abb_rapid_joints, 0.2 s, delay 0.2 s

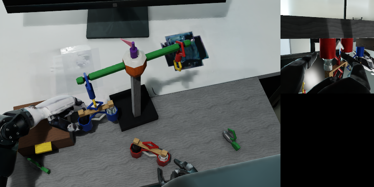R joints -17 -39 65 -21 -142 3 -1, 312 -43 33, 93 27 -26, -28 96 0, 44, tips 3 83 174, 4 149 186, -7 91 119, -27 92 121, -46 95 119. L joints -45 39 -26 24 5 -14 -48, 472 168 81, -41 -60 -69, 83 -56 0, 33, tips 14 101 164, 16 158 170, 22 103 108, 41 105 108, 58 110 104. Camera 107 80 868, 47 -10 -88, -20 -98 0
T_ROB_R: MoveAbsJ [-17.3,-39.2,65.0,-21.4,-142.1,3.2,-0.6], vmax, fine, tool0;
T_ROB_R: g_MoveTo 44.3;
T_ROB_R: Set_thumb [2.6,82.9,174.0];
T_ROB_R: Set_index [4.5,149.4,186.1];
T_ROB_R: Set_middle [-7.4,90.9,119.3];
T_ROB_R: Set_ring [-27.5,92.1,121.2];
T_ROB_R: Set_little [-45.8,95.0,119.3];
T_ROB_L: MoveAbsJ [-45.0,39.3,-25.7,23.8,4.8,-13.6,-47.6], vmax, fine, tool0;
T_ROB_L: g_MoveTo 33.0;
T_ROB_L: Set_thumb [13.6,100.5,164.4];
T_ROB_L: Set_index [16.0,157.8,170.4];
T_ROB_L: Set_middle [21.7,102.7,107.9];
T_ROB_L: Set_ring [41.2,105.1,108.2];
T_ROB_L: Set_little [57.9,109.7,104.5];

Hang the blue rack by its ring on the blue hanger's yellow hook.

T_ROB_R: MoveAbsJ [-17.9,-38.9,64.8,-20.7,-141.3,2.9,-0.9], vmax, fine, tool0;
T_ROB_R: g_MoveTo 49.8;
T_ROB_R: Set_thumb [2.6,83.2,174.0];
T_ROB_R: Set_index [4.5,149.1,186.1];
T_ROB_L: MoveAbsJ [-45.1,39.4,-26.1,23.6,5.1,-13.5,-47.7], vmax, fine, tool0;
T_ROB_L: g_MoveTo 64.0;
T_ROB_L: Set_thumb [13.6,98.4,164.8];
T_ROB_L: Set_index [15.9,161.7,170.4];
